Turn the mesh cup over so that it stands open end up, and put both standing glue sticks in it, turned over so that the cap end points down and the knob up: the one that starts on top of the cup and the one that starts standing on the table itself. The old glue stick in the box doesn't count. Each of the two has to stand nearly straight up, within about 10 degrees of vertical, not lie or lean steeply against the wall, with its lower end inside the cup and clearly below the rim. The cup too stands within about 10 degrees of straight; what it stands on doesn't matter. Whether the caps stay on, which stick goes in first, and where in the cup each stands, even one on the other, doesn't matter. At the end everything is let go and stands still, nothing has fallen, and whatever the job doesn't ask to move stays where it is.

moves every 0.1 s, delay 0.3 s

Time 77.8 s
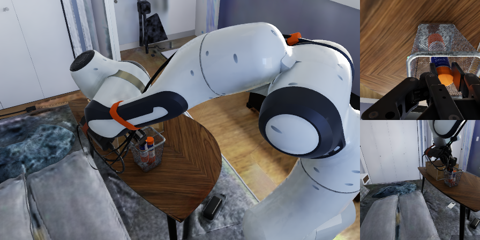C538 R472658420527593524436499577025e552562344

R498523498498500503490
R498523498498500503490
R498523498498500503490
R498523498498500503490
R498523498498500503490
R498523498498500503490
R498523498498500503490
R500500500500500500490
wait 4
R499501500499500501490
R498500501498500502490
R498501501498500502490
R498502501498500502490
R497506500498500502490
R496509499498500502490
R496512499498500502490
R496515499498500502490
R496514499498500502490
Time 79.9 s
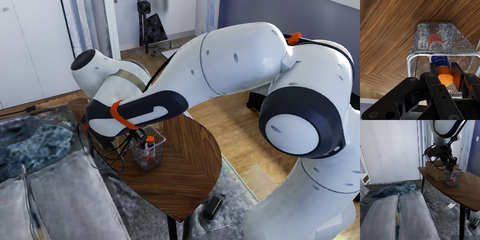C538 R472658421527593524436499577025e552562344

R496517499498500502490
R496519499498500502490
R496520499498500502490
R496522499498500502490
R497523499498500502490
R497524499498500502490
R497524499498500502490
R497524499498500502490
R497524499498500502490
R497524499498500502490
R497524499498500502490
R497524499498500502490
R497524499498500502490
R497524499498500502490
R497524499497500502490
R497524499497500502490
R497524499497500502490
R497524499497500502490
R497524499497500502490
R500500500500500500490
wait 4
R500497499
R500492499499500501490
R500490497498501502490
R501489495497501503490
R501490494497501502490
R500492493497500502490
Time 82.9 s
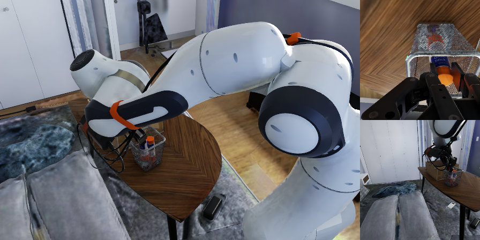C538 R472658421527593524436498577025e552562344

R500494494497499502490
R499495494497499502490
R500496494497499502490
R500497494497499501490
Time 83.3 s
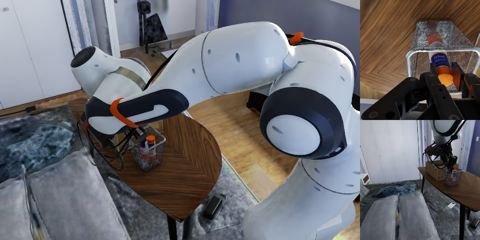C538 R473656421526593524437498578025e552562343

R500497495
R500498497
hold
hold
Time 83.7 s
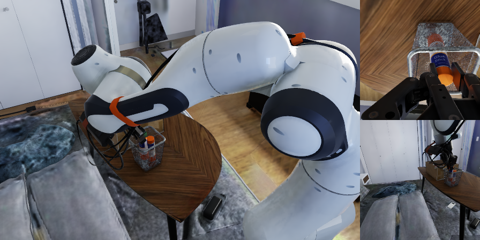C538 R472655420526594523437498578025e552562343

hold
hold
hold
R500505501
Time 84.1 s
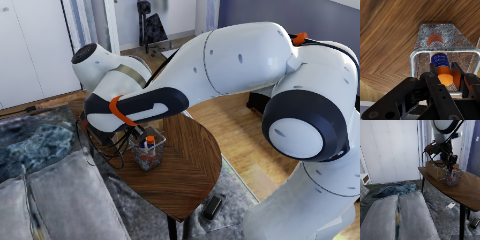C538 R472655420525594522437499577025e553562342

R500508501
R500509501
R500512501
R500514501
R499515501
R499516502
R498517503
R497514503
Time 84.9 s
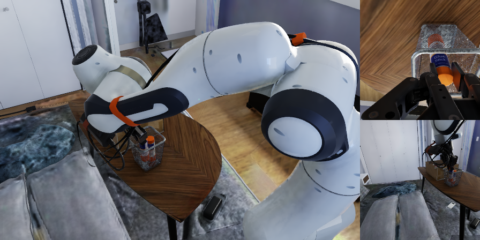C538 R473656419526594521437500577025e552562342

R497511504
R497509504502500502490
R497507504503500502490
R497507504503500502490
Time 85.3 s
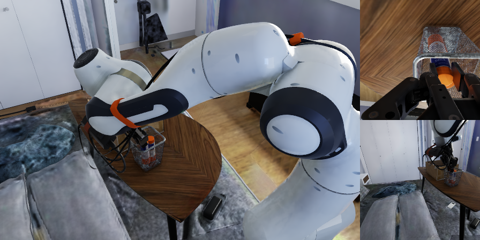C538 R473659419526594520437502577025e552562343

R498507504
R499506503
R500504503
R500501503
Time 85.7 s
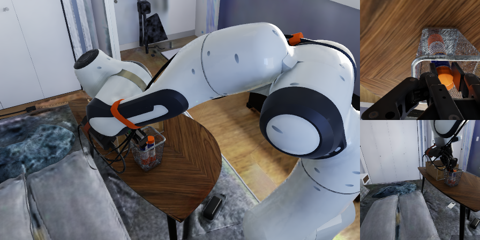C538 R473659419525595520436501577025e552562343

R501499503
R500499502
hold
hold
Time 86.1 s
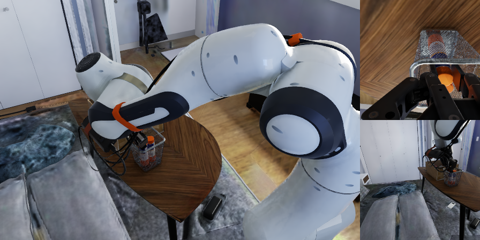C538 R472661419524595521436499577025e552562343

hold
R500502500
R500506500
R500506500
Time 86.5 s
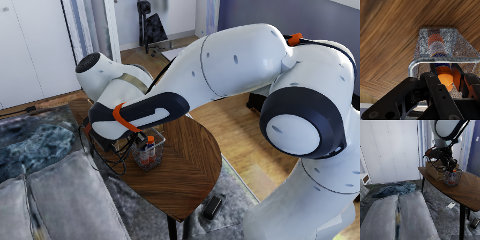C538 R473661420524594522437498577025e552562343

R500508500
R500508500
R499508500
R499507500
R498506500
R498504500
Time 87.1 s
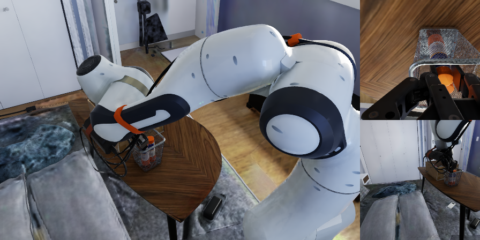C538 R473662420525594523437498577025e552562343

R498503500
R498503500
R498503500
R498502500
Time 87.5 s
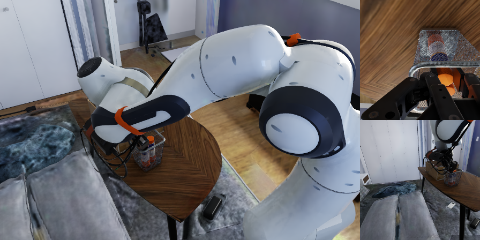C538 R473663420525594523437498577025e552562344

R499502500
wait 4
R499501500499501499514
R499501500499501499513
R499501500499500499513
R499499500499500499506
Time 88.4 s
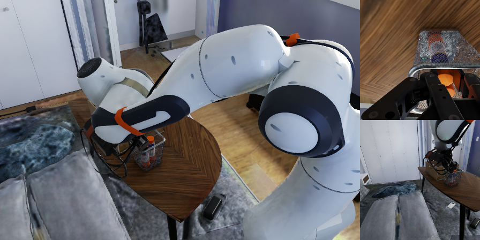C538 R473664420525594523436498577025e552562344

R499496501
R500495500
R501495499
R502496499
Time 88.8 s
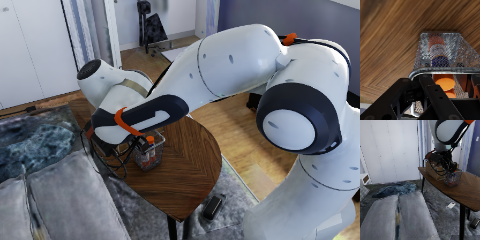C538 R473665420525594521437499577038e551562346

R502498499
R502499499
R502499499
R502485499
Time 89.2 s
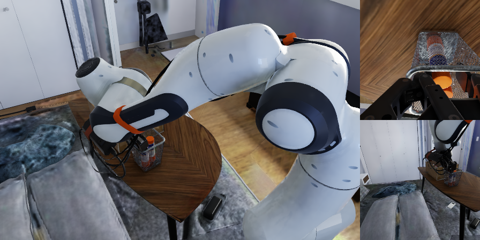C538 R472664420525594521437499577038e551562346

R501470500
R501448500
R500433499
R500447497
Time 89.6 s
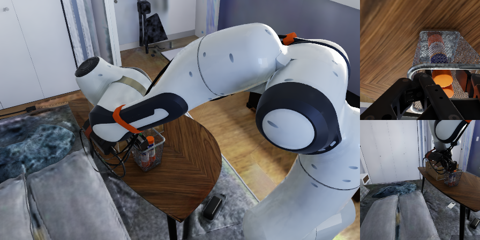C538 R473663420526594521437500578038e551562345

R500467495498499503500
R501488495497498503500
R502499495496498502500
R502502495495499502500
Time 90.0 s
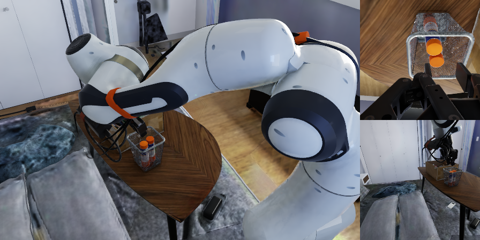C538 R472647421527593524438498578038e552562342

R502502495495499502500
R501502496497499502500
R501501497
R500500497
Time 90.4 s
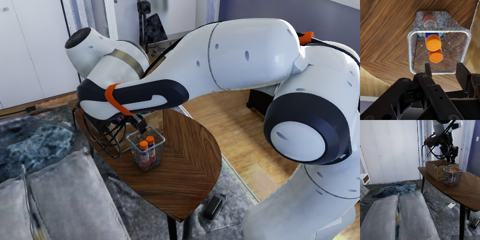C538 R472645421526594524438498578038e553562341

R500500497
hold
hold
R501501501
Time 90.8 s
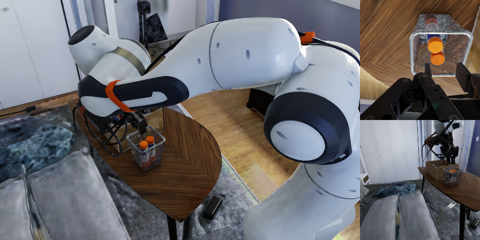C538 R472645420525594521437499578038e553562340

R500501502
R499501502
R498501502
R499501501
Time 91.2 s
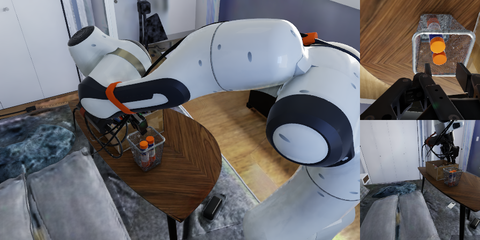C538 R473645420525594522437499578038e554562339

hold
hold
hold
hold
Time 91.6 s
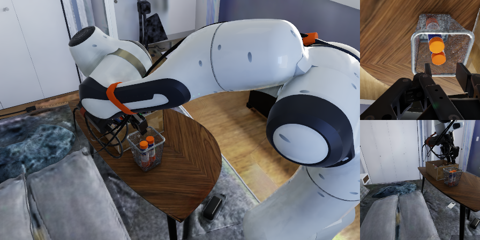C538 R473645420525594522437499578038e554562339

hold
hold
hold
hold
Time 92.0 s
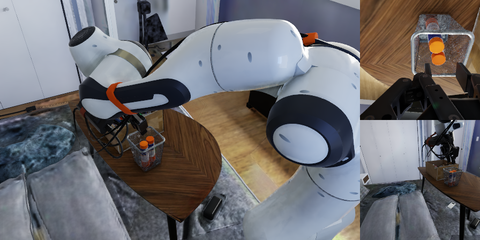C538 R473645420525594522437498577038e554562339

hold
hold
hold
hold
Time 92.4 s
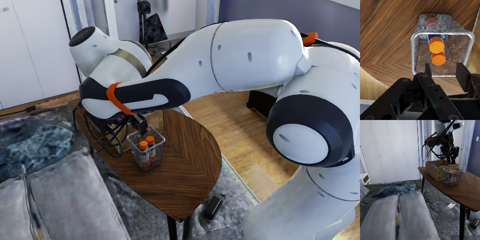C538 R473645420525594522437498577038e554562339

hold
hold
hold
hold
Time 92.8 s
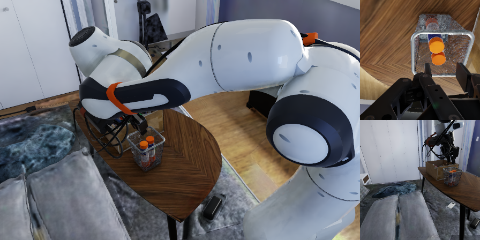C538 R473645420525594522437498577038e554562339

done
